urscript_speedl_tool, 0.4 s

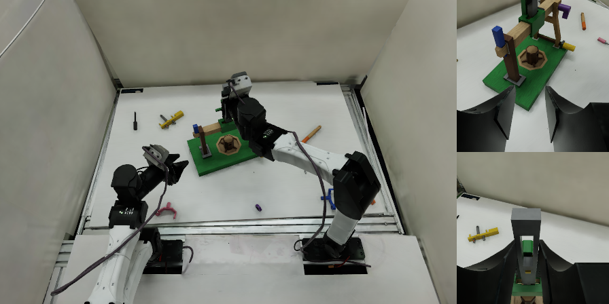R -21 638 613, -35 1 94, 94 0 35, 24. L -176 729 429, 62 8 78, 79 -1 -62, 36. Camera 964, -2 85 53, 100 3 0

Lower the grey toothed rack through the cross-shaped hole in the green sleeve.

speedl(in_tool([-0.018, 0.002, -0.001, 0.00, 0.00, 0.00]), a=5) # right
rq_move(255) # right
speedl(in_tool([0.000, 0.000, 0.000, 0.00, 0.00, 0.00]), a=5) # left
rq_move(152) # left
